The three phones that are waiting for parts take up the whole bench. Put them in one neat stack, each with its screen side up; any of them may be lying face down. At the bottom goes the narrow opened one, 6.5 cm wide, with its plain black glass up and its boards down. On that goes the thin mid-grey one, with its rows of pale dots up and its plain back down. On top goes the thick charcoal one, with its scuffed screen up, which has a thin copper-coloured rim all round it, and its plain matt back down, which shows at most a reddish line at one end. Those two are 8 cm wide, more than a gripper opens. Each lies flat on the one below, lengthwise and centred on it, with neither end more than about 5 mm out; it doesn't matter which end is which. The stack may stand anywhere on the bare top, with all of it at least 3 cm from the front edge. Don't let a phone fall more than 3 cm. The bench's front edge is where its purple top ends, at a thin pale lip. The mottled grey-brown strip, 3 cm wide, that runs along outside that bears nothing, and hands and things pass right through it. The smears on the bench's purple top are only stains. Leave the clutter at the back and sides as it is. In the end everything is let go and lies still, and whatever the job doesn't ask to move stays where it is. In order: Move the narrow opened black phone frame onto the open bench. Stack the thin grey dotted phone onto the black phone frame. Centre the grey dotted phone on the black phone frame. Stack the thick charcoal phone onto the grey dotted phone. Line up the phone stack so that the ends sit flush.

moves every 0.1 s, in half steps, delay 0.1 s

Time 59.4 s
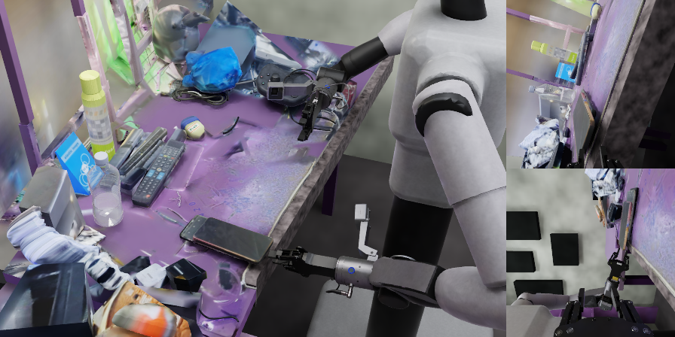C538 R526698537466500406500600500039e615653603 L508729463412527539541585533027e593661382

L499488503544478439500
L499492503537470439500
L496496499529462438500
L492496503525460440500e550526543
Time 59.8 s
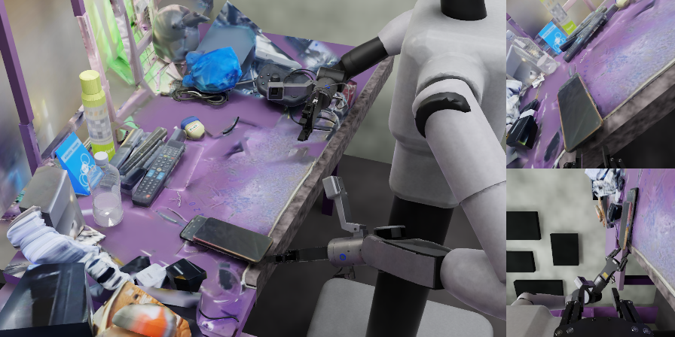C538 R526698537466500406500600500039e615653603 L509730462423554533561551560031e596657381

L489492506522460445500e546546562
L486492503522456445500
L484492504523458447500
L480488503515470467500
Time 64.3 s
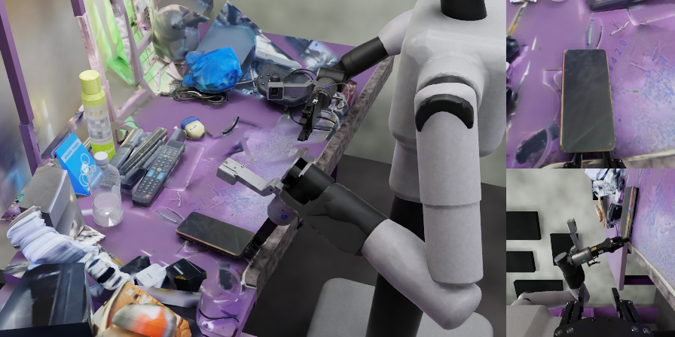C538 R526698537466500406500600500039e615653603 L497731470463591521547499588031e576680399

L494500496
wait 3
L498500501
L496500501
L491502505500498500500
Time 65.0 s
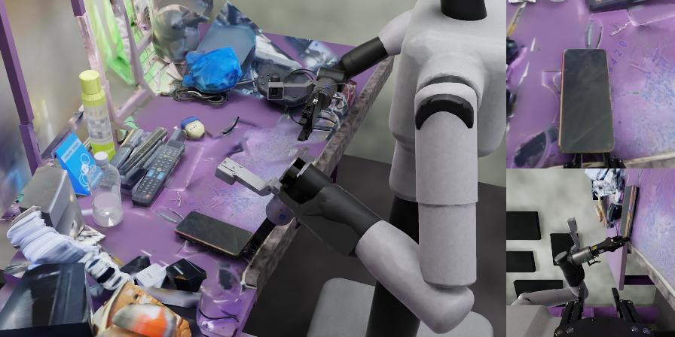C538 R526698537466500406500600500039e615653603 L496731470463591520547500588031e571679397

L486502507499496498500e462496495
L481500511e450492491
L475500507498498501500
L481500507
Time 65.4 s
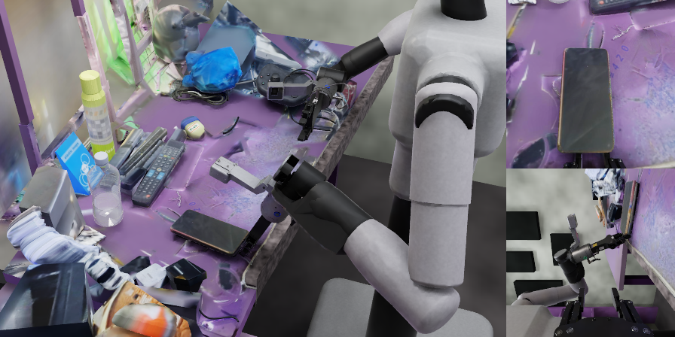C538 R526698537466500406500600500039e615653603 L493731472463591519545499589031e566678396

L489500506e466488489
L494500502e470484483
L494500496
hold
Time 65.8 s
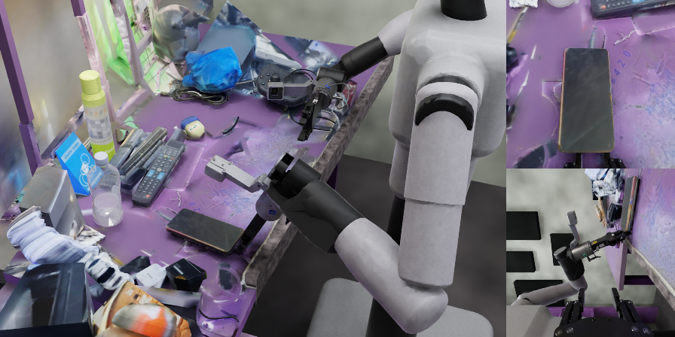C538 R526698537466500406500600500039e615653603 L491731473463591519544499590031e562677396

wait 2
L505500496
L511498494
L518488491503500508505
L521480488508500516505e511456443
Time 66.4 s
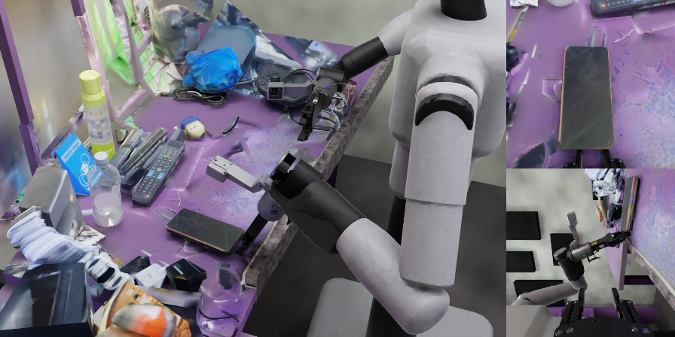C538 R526698537466500406500600500039e615653603 L492730472460590520544500590033e563674392

L524476489514500527514e520438427
L521474488515502535511
L527478492518502536517
L527478492518502536512
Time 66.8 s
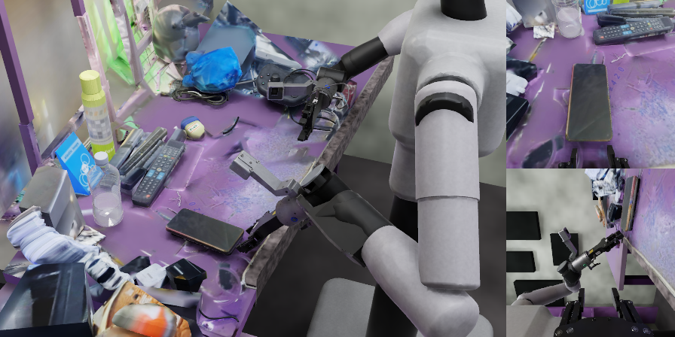C538 R526698537466500406500600500039e615653603 L493723471441575529543500590048e567665382

L530482493517502534516
L527482492517502534511
L523494494513502523510
L517500494507502512505
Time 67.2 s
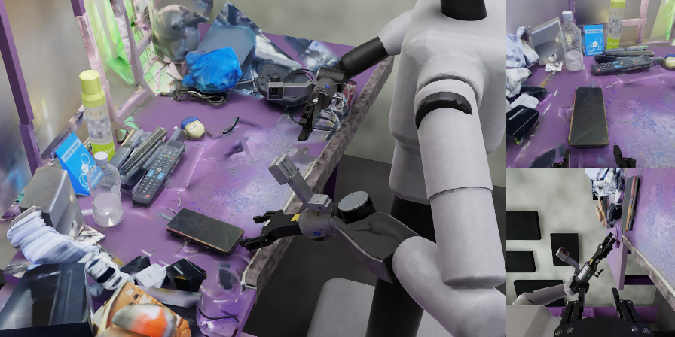C538 R526698537466500406500600500039e615653603 L496717470423551538544500590066e573657375

L508500497502500506500
L506504498e511502502
hold
hold
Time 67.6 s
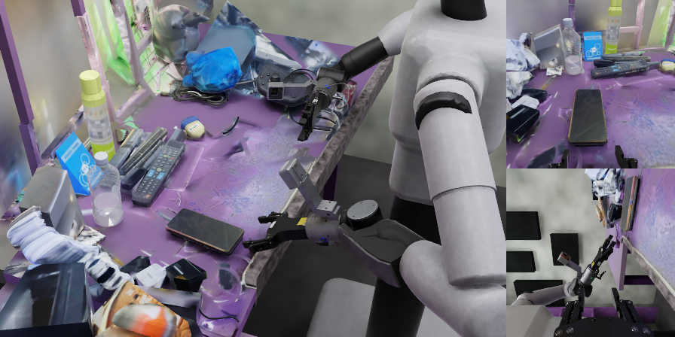C538 R526698537466500406500600500039e615653603 L498717469421548539544499590070e575656375

hold
hold
hold
hold
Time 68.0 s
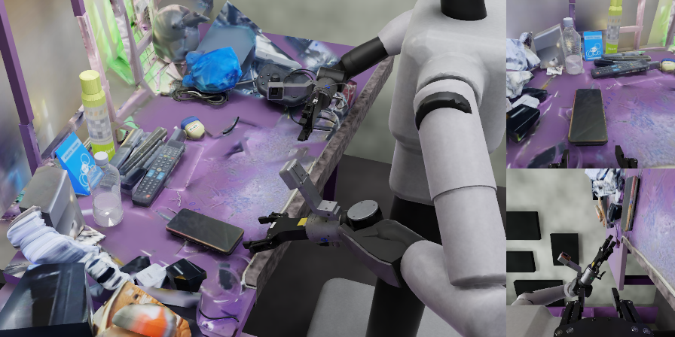C538 R526698537466500406500600500039e615653603 L498717469421548539544500590070e575656375

hold
hold
hold
hold
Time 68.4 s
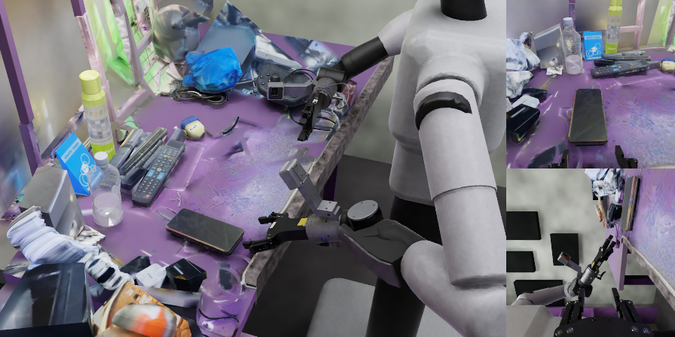C538 R526698537466500406500600500039e615653603 L498717469421548539544500590070e575656375

hold
hold
hold
hold
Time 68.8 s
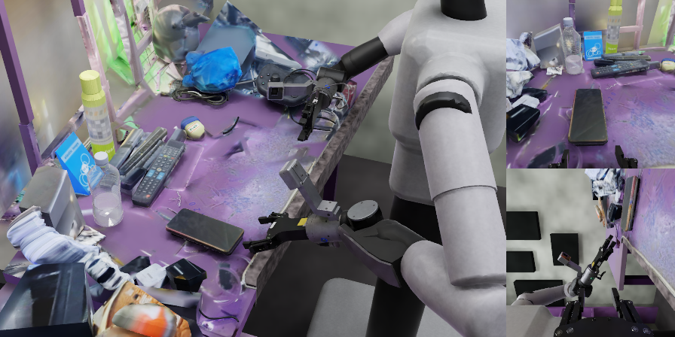C538 R526698537466500406500600500039e615653603 L498717469421548539544500590070e575656375

done
